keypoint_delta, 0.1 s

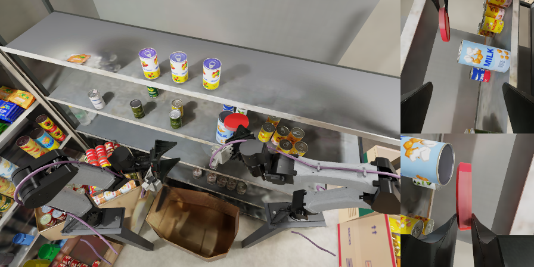R 149 638 441, -35 28 90, -14 -96 24, 16. L -93 710 381, 99 -4 11, 6 97 -25, 87. Camera 1199, 0 83 55, 100 0 0

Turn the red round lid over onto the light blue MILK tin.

R498498501495484503501515495 L500501500500501500500501500
